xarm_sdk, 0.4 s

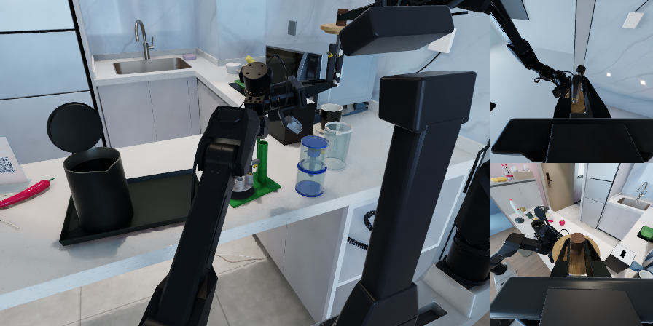R 347 -172 472, 69 70 -18, 71 -71 0, 22. L 349 -153 323, -29 -93 21, 95 -30 0, 18. Camera -278 333 533, 80 -34 -49, -39 -92 0
right.set_servo_cartesian([347.1, -172.1, 471.7, -179.0, -79.5, 44.1])
right.set_gripper_position(185)
left.set_servo_cartesian([349.2, -153.3, 322.5, 1.0, 77.8, -106.5])
left.set_gripper_position(156)

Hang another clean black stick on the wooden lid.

right.set_servo_cartesian([347.0, -171.9, 471.7, -179.1, -79.6, 44.2])
right.set_gripper_position(0)
left.set_servo_cartesian([350.0, -151.2, 322.4, 0.8, 77.8, -106.7])
left.set_gripper_position(270)
